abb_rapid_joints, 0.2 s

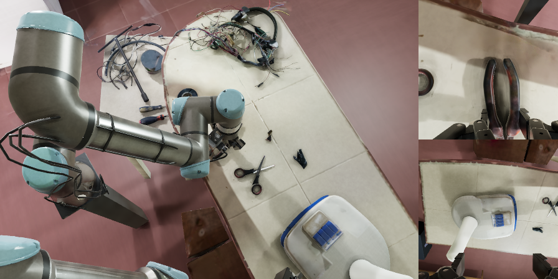R joints 44 -128 111 -95 -70 -42, 372 -333 434, 49 -2 -87, 0 100 -2, 87. L joints 59 -69 118 -138 -90 -44, 505 118 15, 0 0 -100, -22 98 0, 42. Camera 250 -163 1149, 18 27 -95, 83 -55 0
T_ROB_R: MoveAbsJ [43.9,-127.8,110.9,-95.5,-70.0,-42.3], vmax, fine, tool0;
T_ROB_R: g_MoveTo 87.4;
T_ROB_L: MoveAbsJ [59.2,-69.0,117.6,-138.5,-90.4,-43.7], vmax, fine, tool0;
T_ROB_L: g_MoveTo 41.6;

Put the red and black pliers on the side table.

T_ROB_R: g_MoveTo 87.5;
T_ROB_L: MoveAbsJ [59.2,-70.4,117.2,-136.7,-90.3,-43.7], vmax, fine, tool0;
T_ROB_L: g_MoveTo 2.1;
